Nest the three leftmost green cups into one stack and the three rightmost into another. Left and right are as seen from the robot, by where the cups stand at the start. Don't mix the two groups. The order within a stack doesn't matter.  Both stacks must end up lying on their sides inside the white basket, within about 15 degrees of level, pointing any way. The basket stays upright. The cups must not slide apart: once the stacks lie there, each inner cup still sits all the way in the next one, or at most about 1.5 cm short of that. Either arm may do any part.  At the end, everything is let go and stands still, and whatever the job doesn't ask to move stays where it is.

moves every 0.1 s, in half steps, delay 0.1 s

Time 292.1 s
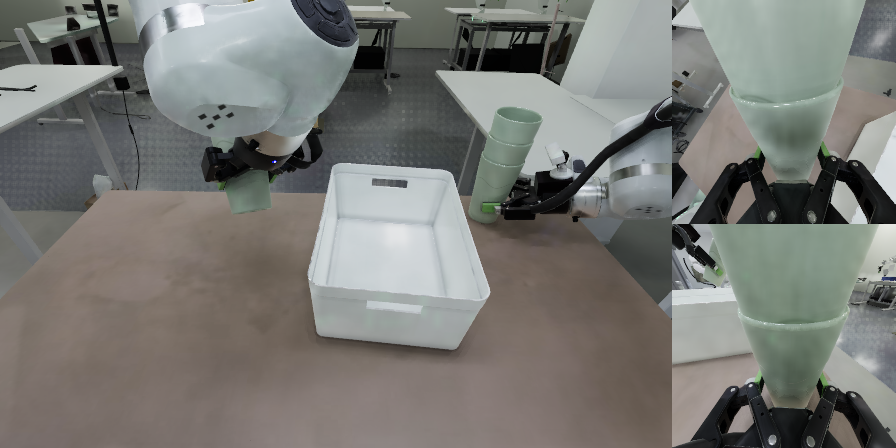C539 R587611419410526535536500593075e615517310 L467576375462580547589516544075e411489264

L619486453470524495490
L621496453470526497490
L619496453469526499490
L615498453471524499490
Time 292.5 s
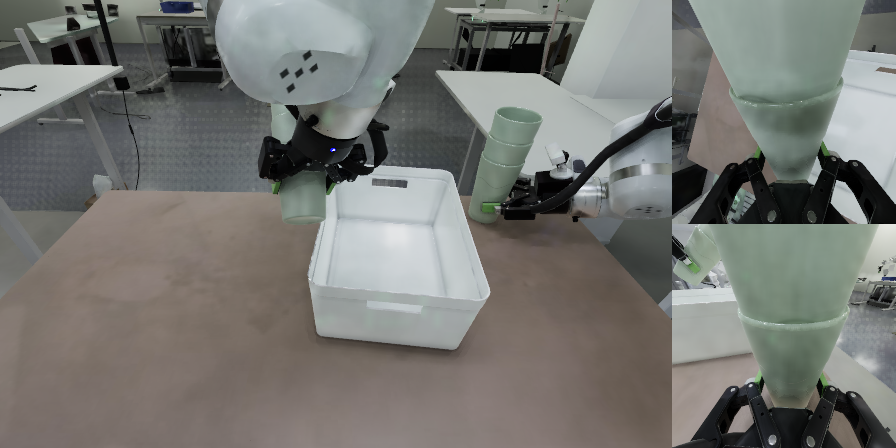C539 R587611419410526535536500593075e615517310 L489575366472589537595520524075e416491268

L612500455471524499490
L576506471479518500490
L545508482485512500490
L514502494494506500490
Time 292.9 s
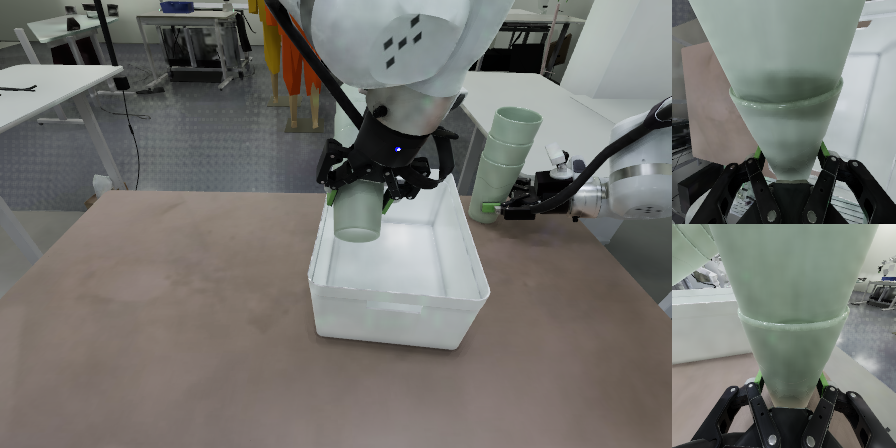C539 R587611419410526535536500593075e615517310 L508576359476594525597523506075e425495274

L506496495
L500494500
hold
hold
